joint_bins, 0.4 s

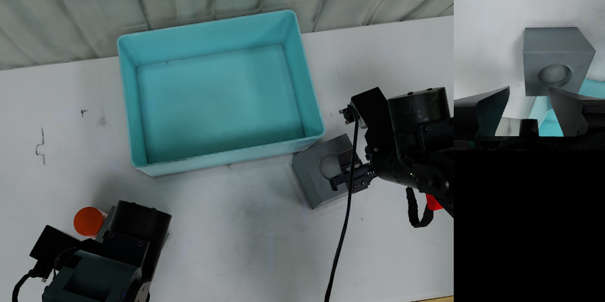R joints 6 108 69 -27 -2 -7, 418 -195 115, 35 9 -93, -26 97 -1, 51. L joints -24 98 57 -44 -22 -80, 298 207 118, 19 32 -93, -86 51 0, 51. Camera 264 38 760, 28 -3 -96, -11 -99 0

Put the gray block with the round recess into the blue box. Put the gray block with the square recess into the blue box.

128 142 120 149 128 128 149 127 142 115 155 128 126 151
